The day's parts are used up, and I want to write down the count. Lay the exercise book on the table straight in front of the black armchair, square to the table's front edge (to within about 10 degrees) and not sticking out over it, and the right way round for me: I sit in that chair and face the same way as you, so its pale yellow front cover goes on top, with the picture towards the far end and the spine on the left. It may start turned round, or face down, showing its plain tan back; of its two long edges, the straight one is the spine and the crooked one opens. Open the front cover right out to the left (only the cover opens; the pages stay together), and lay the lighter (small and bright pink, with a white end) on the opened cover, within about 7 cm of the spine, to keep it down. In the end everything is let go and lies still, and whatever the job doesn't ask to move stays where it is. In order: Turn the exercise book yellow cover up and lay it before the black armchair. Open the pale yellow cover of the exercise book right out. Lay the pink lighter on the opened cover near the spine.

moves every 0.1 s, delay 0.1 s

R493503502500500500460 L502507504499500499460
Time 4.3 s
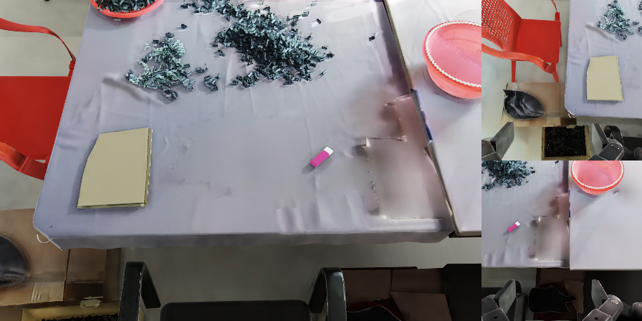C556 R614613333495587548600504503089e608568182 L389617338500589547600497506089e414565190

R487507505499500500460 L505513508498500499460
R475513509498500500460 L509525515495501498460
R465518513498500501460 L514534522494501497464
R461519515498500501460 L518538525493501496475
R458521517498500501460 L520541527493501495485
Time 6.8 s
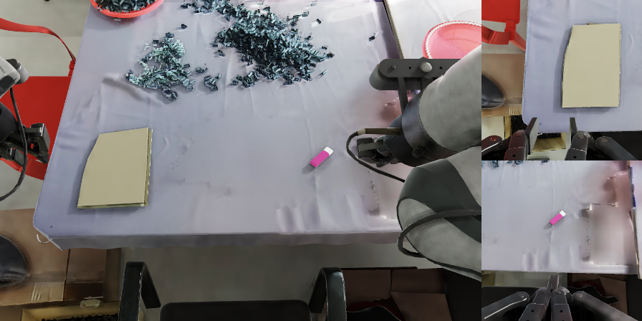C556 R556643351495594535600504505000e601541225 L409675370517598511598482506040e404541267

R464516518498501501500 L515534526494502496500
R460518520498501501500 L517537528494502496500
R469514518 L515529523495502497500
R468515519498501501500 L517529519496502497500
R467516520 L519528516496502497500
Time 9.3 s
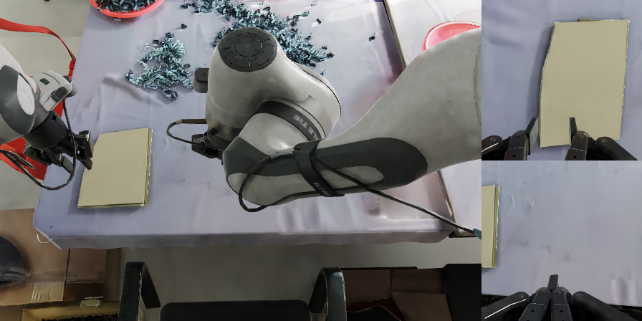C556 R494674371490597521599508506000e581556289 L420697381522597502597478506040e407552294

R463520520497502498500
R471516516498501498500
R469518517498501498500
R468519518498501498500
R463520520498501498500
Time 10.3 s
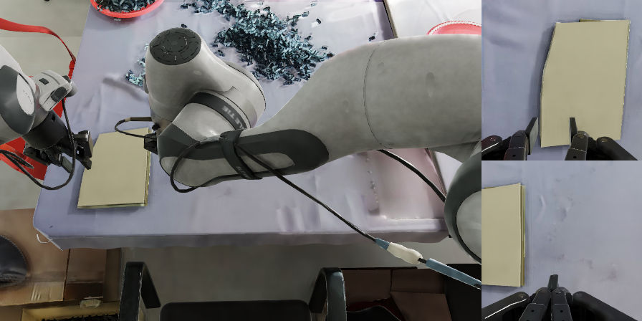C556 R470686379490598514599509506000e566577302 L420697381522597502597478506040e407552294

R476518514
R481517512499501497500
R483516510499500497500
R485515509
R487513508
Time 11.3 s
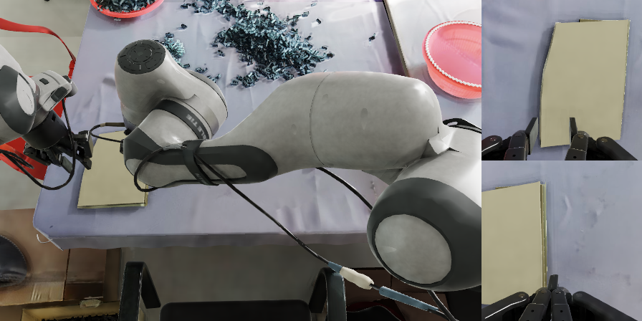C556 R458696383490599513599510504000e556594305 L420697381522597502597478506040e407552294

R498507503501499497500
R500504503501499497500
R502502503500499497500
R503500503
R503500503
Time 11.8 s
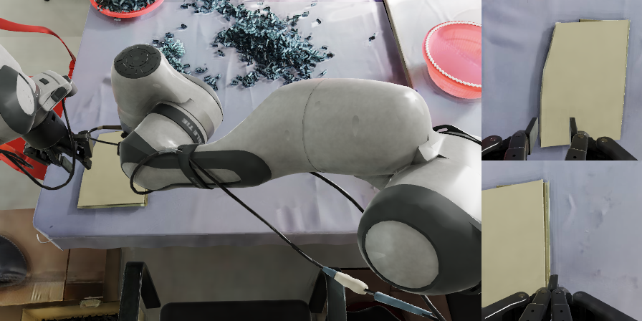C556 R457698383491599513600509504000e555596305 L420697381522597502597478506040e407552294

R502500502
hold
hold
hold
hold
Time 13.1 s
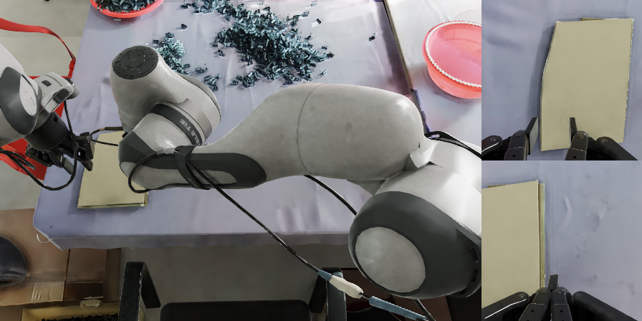C556 R459703384493599512600506506000e554600305 L420701382522598500597478506040e407554297

R493518506 L500521509
R492514505 L500517508
R493511505 L501513506
R493510504 L501511505
R494509504 L502509504
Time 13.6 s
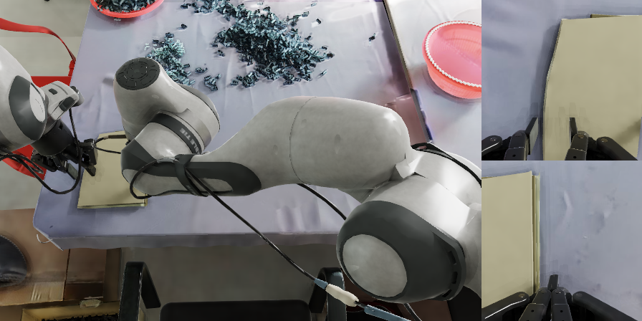C556 R458709385494599512600505506000e552606306 L419707383521598500598479505040e408558302

R494508504 L502508504
R494508504 L502507504
R494507504 L502507504
R494507504 L502507503
R495506504 L502506503
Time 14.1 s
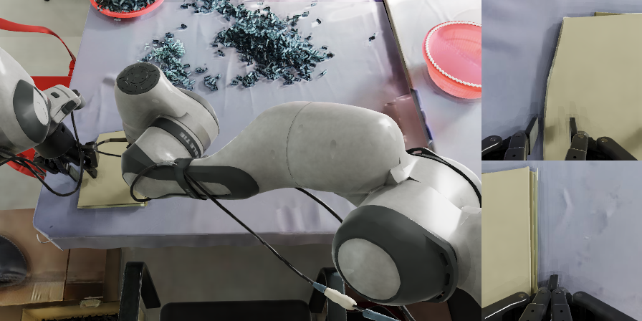C556 R458711385494599511600505506000e552608306 L419710383521598500598479505040e408559304

R495505504 L502505503
R495504503 L502504503
R495504503 L502502503
R495504503 L501501503
R495504503 L501501503
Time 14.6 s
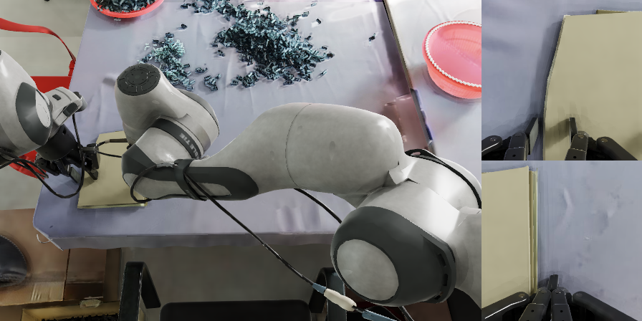C556 R458712385494599512600505506000e552609306 L419711383521598500598479505040e408560305

R495504503 L501501503
R496504502 L501501502
R497504501
R499504499
R499504499
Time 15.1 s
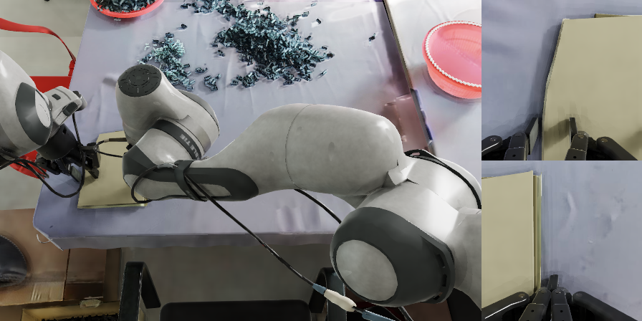C556 R457712386492599513600507506000e551609306 L420711384522597501597478506040e407560305

R500504499
R500504498
R500504498
R500504498
R500504498
R500504498
R500504498
R500501498 L500502500
R500498498 L500504500
R498497498 L500504500
R496497498 L500504500
R492497498 L500504500
R489497498 L500504500
R490499498 L500504500
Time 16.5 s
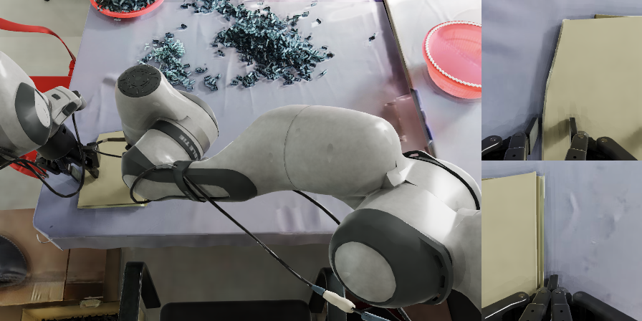C556 R455711386491599514599508506000e551610306 L420711384522597501597478506040e407560305

R492500498 L500504500
R496502498 L500504500
R498503498 L500504499
R498503498 L500504499
R498503497 L500504499
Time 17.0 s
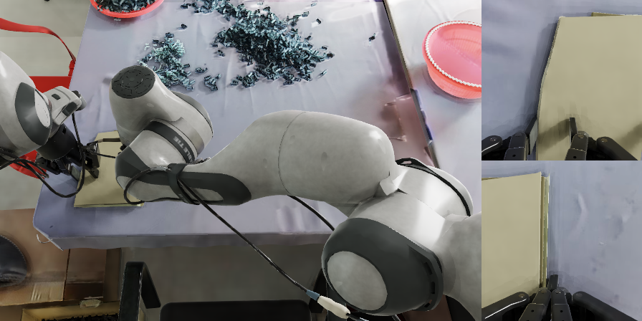C556 R454712386491599514599508507000e549612305 L420711384522597501597478506040e407560305

R498503497 L502503499
R498503497 L503503499
R498503497 L504501499
R498503497 L504499499
R498503497 L505497499
R498503497 L505495499
R498503497 L506491499500500499500
R498503497 L506487499500500498500
R498503497 L507479499500500492500
R498503497 L508472499500501487500
R498503497 L510463498500501481500
R498503496 L512456498500501477500
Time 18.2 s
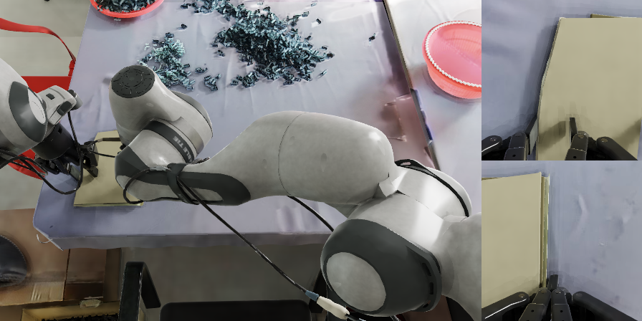C556 R454712387491599514599508506000e549613305 L419709384530595502595470506040e404559304

R499503496 L516450498500501475500
R499503496 L520447498500502476500
R499503496 L526448497500502478500
R499503496 L529452497500502482500
R499503496 L529459496500502486500
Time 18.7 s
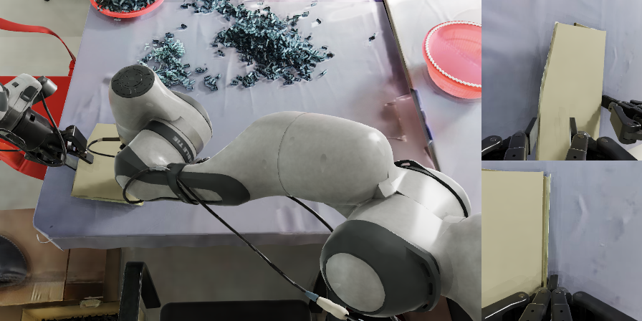C556 R453712387491599514599508506000e549613305 L423696385555584504584445505040e397557300

R499503496 L526467495500502491500
R500503496 L521473495499501494500
R501503496 L517476495499501496500
R501503496 L514478494499501497500
R501503496 L512479494
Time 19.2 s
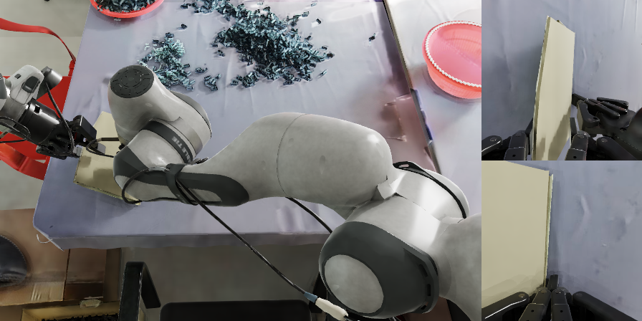C556 R453712387491599514599508506000e549614304 L430691386560580504580440504040e397555298

R501503496 L511481494
R502503496 L512483493
R502503496 L512485493
R502503496 L510486493
R502503496 L507486493
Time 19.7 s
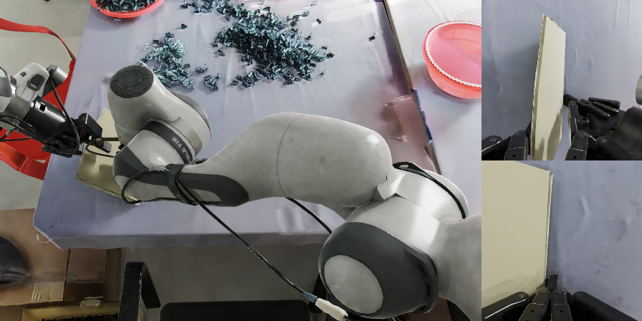C556 R453712387491599514599508506000e549614304 L433690386561579504579439503040e397555298

R502503496 L505487493
R502503496 L504487493
R502503496 L504487493
R502503496 L504487493
R502503496 L503488493
R502503496 L501490494
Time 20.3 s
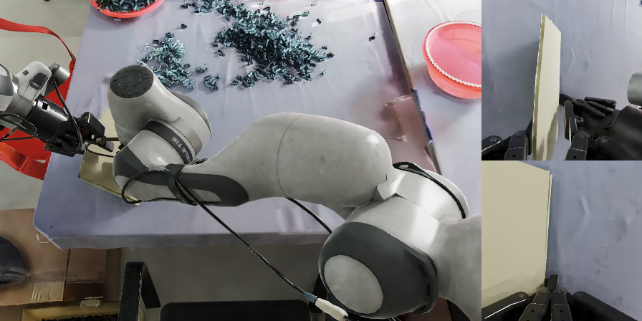C556 R453712387491599514599508506000e549614304 L435688386562579504578438503040e398554297

R502503496 L499494495
R502503496 L497498496
R502503496 L498501498
R502503496 L498503499
R502503496 L500503501
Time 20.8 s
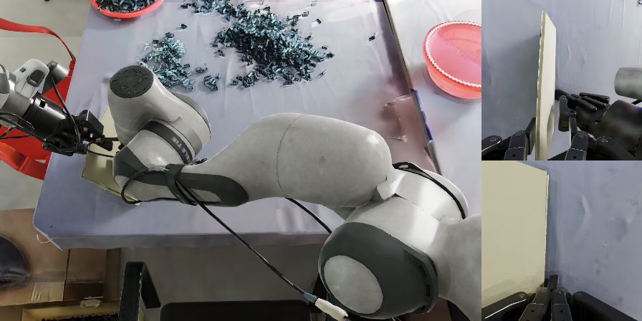C556 R453712387491599514599508506000e549614304 L435686384562579504579438504040e398553295

R503503496 L500502501
R503503496 L501502502
R503503496 L500502502
R503503496 L500502502
R503503496 L500502502
R503503496 L500502502
R503503496 L500502502
R505501496 L496504502500500500460
R508498496 L493507502500500500460
R520489496 L490509502500500500464
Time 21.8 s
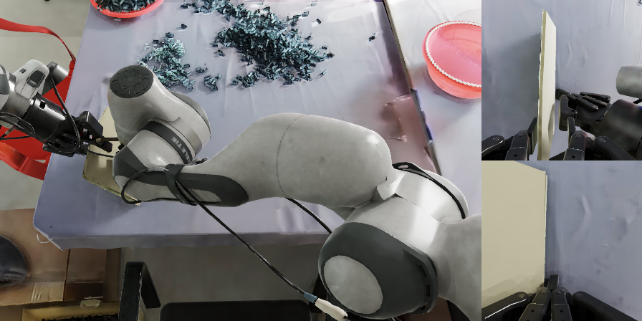C556 R453712387491599514599508506000e550612305 L434687384562579503579438505026e398553295

R531479496 L489510502500501500474
R543470497 L493505503501501502484
R553462497 L498500504501502503492
R555454495 L501496504501502504492
R544459490 L502496504501501504492
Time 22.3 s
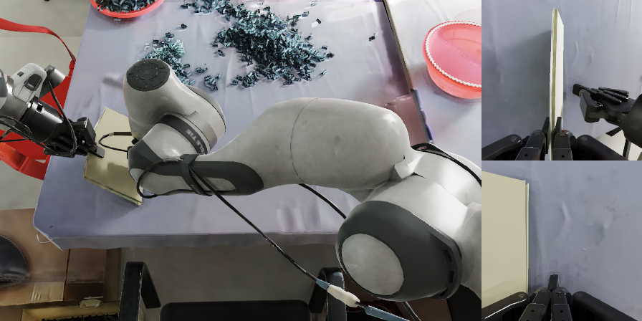C556 R462708390490599514599509505000e555604307 L432688384560580502580440504009e398553296

R545461486 L508491505501501507492
R546464484 L512486505501501511492
R551465484 L516482505501501514492
R543470485 L514483504502500511492
R547472485 L515483504503501511492
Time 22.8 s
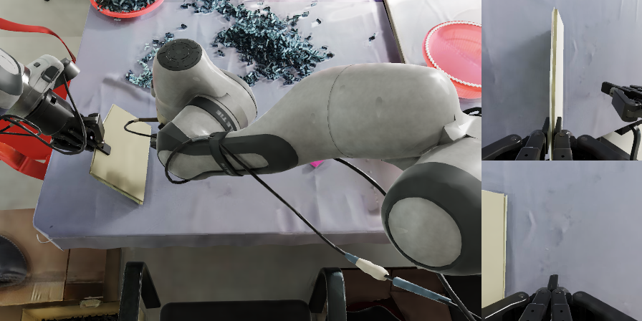C556 R475700391491599513600508505000e563589308 L438686385551586499586449503009e402552294

R549475484 L515484504502502513492
R554476484 L517485504502503515492
R545477484 L515486505502502512492
R547477484 L518487506503502512492
R548477483 L518489506503502513492
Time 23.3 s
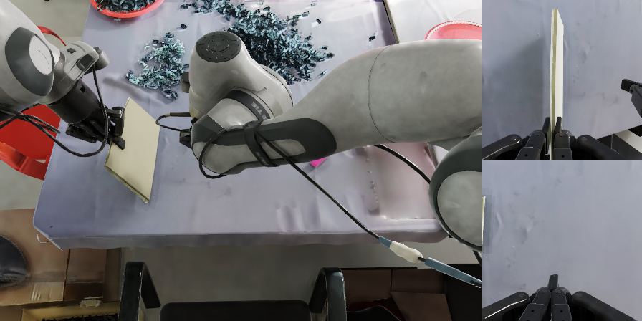C556 R490697391491599513600508505000e572579307 L445682385537593497593463498009e408550292

R552477483 L520489506503502514492
R544478484 L518490506503502511492
R546478484 L520490506504502511492
R547478483 L520491506504503512492
R551478483 L523491506504503514492
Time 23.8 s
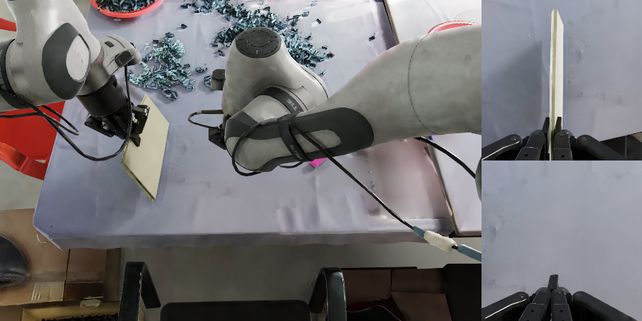C556 R505696391491599512600508505000e579572305 L453680385521598497597479494009e413550291

R543479484 L519492506503502510492
R544478484 L522494505502503510492
R545478483 L521496504502503512492
R549478483 L524497504502504514492
R541479484 L521498505501503511492
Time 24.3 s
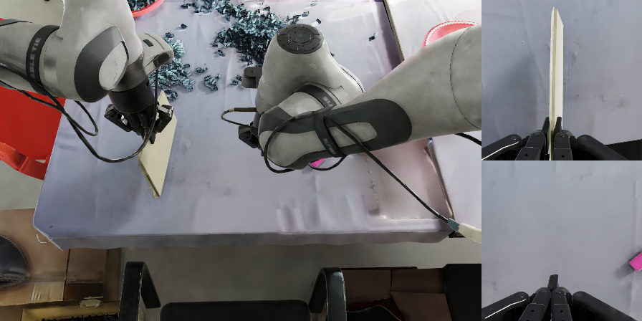C556 R520694391491599512600508505000e586566302 L461677385505600500599495489009e418551290

R543479484 L524500505501503511492
R544480484 L524501505501503512492
R548480483 L526501505502503513492
R540481484 L523501505502503510492
R542480484 L524502505502503511492
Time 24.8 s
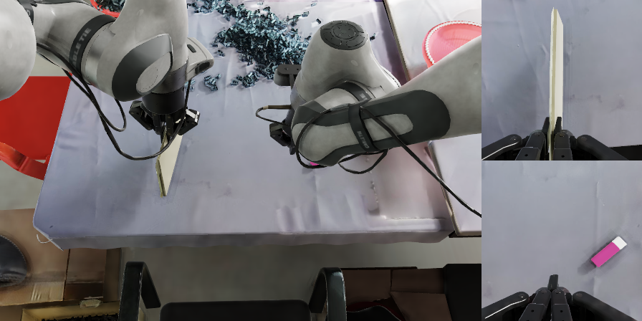C556 R536692391491599512600509504000e593561299 L470677385490599502598510485009e424553292

R543480484 L524503505502504512492
R547480484 L526503505502504514492
R539481484 L523503505502503511492
R540481484502498498500 L525504504502503511492
R541481484501498498500 L525505504503504512492
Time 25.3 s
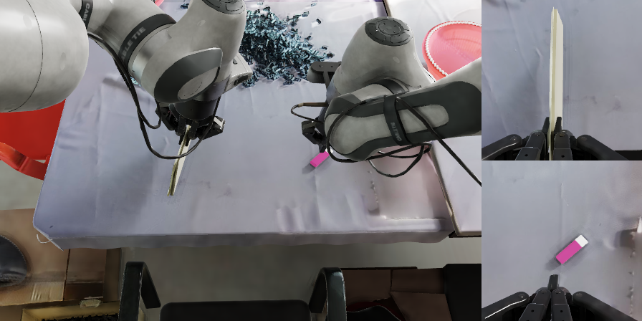C556 R551690391491599512600509504000e599557296 L478677384475597506595526481009e432557294

R545481483 L527505503503504514492
R538482484 L524505503502503511492
R540482485 L526507503502503511492
R541482484 L525508503503504512492
R545481485502498499500 L527509503504504513492
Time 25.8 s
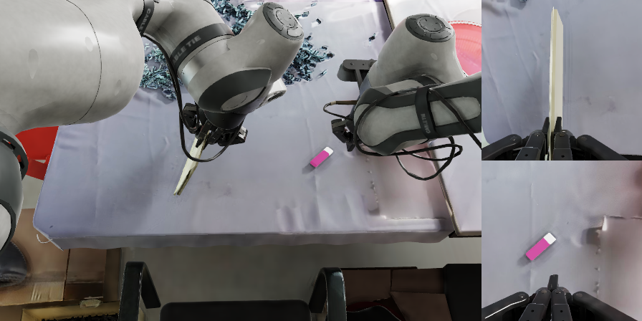C556 R566688390491599511600508504000e603554292 L486678383460591511589541478009e441563295

R536482485502498499500 L523509503503504510492
R538483485502498499500 L524511502503504511492
R539483484501498498500 L523513502503503512492
R543483484501498498500 L525515502503503514492
R535483485501498498500 L522514502503503511492
